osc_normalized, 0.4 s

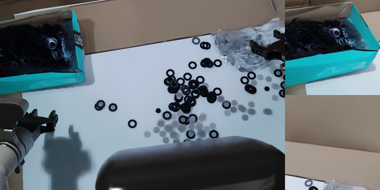R 425 -318 142, 77 24 -60, 28 -96 -2, 63. L 321 250 113, 60 -15 -79, -23 -97 2, 38. Camera 45 51 928, 34 -5 -94, -15 -99 0

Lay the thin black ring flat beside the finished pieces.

[0.000, 0.000, 0.000, 0.000, 0.000, 0.000, -1.00, -0.020, -0.265, -0.094, 0.054, 0.217, 0.012, -0.17]
